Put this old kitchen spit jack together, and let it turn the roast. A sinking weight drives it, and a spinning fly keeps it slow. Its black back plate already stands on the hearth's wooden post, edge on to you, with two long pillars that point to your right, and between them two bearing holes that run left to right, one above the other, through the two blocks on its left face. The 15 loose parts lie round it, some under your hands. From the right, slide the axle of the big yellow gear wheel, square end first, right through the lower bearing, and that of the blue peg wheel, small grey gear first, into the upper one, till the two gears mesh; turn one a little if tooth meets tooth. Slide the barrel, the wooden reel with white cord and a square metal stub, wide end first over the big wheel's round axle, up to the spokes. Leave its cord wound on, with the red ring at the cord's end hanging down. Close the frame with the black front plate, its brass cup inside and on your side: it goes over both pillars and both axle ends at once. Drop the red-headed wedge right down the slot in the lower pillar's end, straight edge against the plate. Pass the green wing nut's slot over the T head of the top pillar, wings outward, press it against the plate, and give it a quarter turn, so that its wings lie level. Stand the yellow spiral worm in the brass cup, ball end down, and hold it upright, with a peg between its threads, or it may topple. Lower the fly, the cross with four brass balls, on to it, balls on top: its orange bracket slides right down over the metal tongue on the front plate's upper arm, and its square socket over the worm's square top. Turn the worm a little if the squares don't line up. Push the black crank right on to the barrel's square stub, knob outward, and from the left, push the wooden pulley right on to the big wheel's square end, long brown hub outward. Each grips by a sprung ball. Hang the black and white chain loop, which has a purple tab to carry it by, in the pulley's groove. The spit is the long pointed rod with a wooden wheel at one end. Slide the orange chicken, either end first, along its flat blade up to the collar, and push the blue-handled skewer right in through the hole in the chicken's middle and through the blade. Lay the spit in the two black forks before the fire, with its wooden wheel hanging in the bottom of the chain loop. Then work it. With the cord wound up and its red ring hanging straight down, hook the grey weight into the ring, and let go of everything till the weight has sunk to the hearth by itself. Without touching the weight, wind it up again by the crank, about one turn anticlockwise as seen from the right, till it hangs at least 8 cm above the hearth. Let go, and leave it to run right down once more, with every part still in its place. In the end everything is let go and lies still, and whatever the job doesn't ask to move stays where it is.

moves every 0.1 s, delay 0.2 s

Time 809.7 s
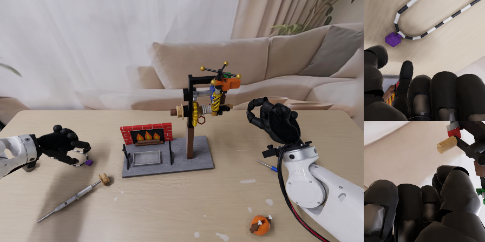C546 R547594353409500541464550421000e599578236 L407645343531595489533501594028e394569242

R500500500500500500505
R500500500500500500505
R500500500500500500505
R500500500500500500505
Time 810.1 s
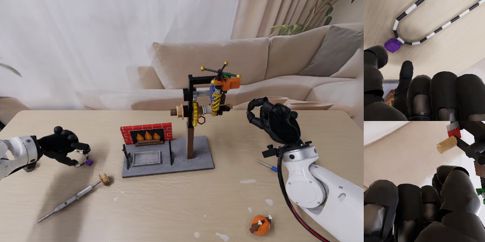C546 R547594353409500541464550421000e599578236 L408644344531594489533501595028e395569242

R500500500500500500505
R500500500500500500505
R500500500500500500505 L501503500
R500500500500500500505 L502505500
R500500500500500500505 L502505500
R500500500500500500505 L501505501500500501500
R500500500500500500505 L501506501
R500500500500500500505 L502505501
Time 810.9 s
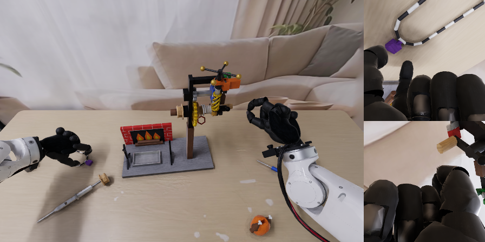C546 R547594353409500541464550421000e599578236 L408646344530595489533501594028e396570243

R500500500500500500505 L502506500
R500500500500500500505 L502506500
R500500500500500500505 L501505500
R500500500500500500505 L501505500
